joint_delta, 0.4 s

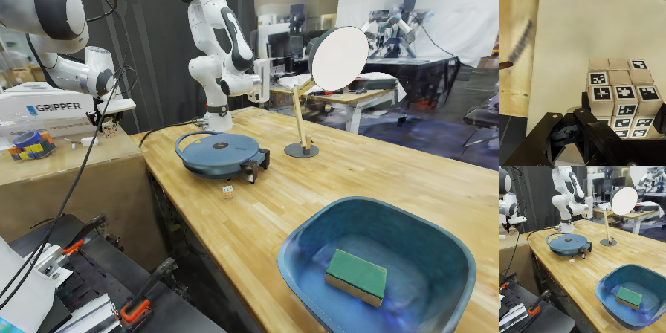R joints 33 59 23 -73 0 149 -45, 505 659 135, -1 45 -90, -100 6 4, 57. Camera 65 -417 423, 72 51 -48, 55 -84 -6

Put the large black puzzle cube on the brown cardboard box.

R534586488597483490477490
